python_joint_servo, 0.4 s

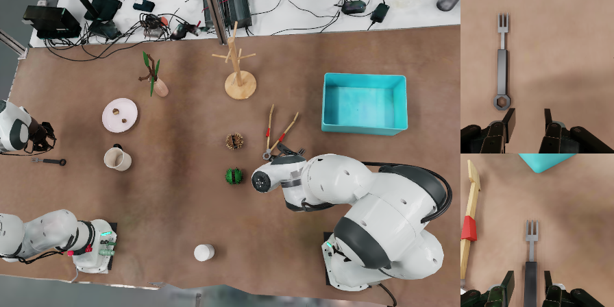R joints 30 4 12 -155 -65 146 140, 326 -313 47, 39 -31 -87, -61 -79 1, 41. L joints 25 2 1 -144 19 147 -73, 404 769 105, -4 17 -98, 100 -7 -5, 39. Camera 31 -244 1247, 27 15 -95, 4 -99 -14
right.servo_j([0.525, 0.071, 0.216, -2.705, -1.128, 2.557, 2.442])
right.gripper.move(0.041)
left.servo_j([0.442, 0.041, 0.020, -2.521, 0.326, 2.569, -1.280])
left.gripper.move(0.039)

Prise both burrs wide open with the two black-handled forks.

right.servo_j([0.525, 0.071, 0.215, -2.706, -1.128, 2.558, 2.442])
right.gripper.move(0.040)
left.servo_j([0.508, -0.020, 0.077, -2.689, 0.978, 2.751, -1.793])
left.gripper.move(0.038)
